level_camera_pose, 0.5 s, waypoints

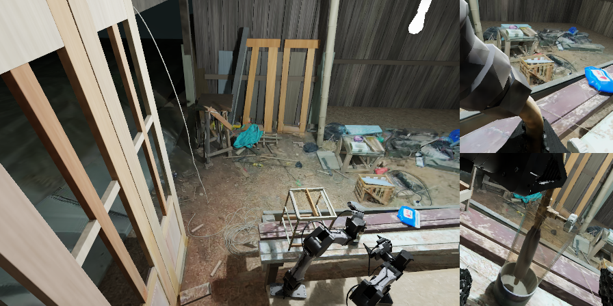R 827 1256 841, -29 9 95, 87 -40 30, 93. L 790 1208 979, 58 14 80, 81 -15 -56, 10. Camera 1453, 0 59 81, 100 0 0
R707814460471509595587460530093 L697802495558514580581485444010

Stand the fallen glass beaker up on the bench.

R707814460471509595587461530094 L697805493557514581582485444000
